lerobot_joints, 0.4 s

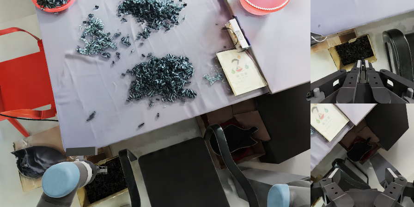R joints -203 -117 117 -89 -91 19, 320 -391 301, -3 -1 -100, -66 -75 2, 85. L joints -216 -98 147 -139 -90 -23, 319 334 48, 0 0 -100, -21 -98 0, 6. Camera 316 99 834, 23 -6 -97, -26 -96 0
{"right_j1.pos": -203.1, "right_j2.pos": -117.4, "right_j3.pos": 117.0, "right_j4.pos": -88.6, "right_j5.pos": -91.0, "right_j6.pos": 18.7, "right_grip.pos": 100, "left_j1.pos": -215.9, "left_j2.pos": -97.9, "left_j3.pos": 147.3, "left_j4.pos": -139.4, "left_j5.pos": -89.9, "left_j6.pos": -23.4, "left_grip.pos": 7}

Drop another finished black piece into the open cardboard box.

{"right_j1.pos": -203.1, "right_j2.pos": -117.4, "right_j3.pos": 117.0, "right_j4.pos": -88.6, "right_j5.pos": -91.0, "right_j6.pos": 18.7, "right_grip.pos": 100, "left_j1.pos": -210.2, "left_j2.pos": -108.1, "left_j3.pos": 158.9, "left_j4.pos": -141.0, "left_j5.pos": -90.0, "left_j6.pos": -9.8, "left_grip.pos": 0}
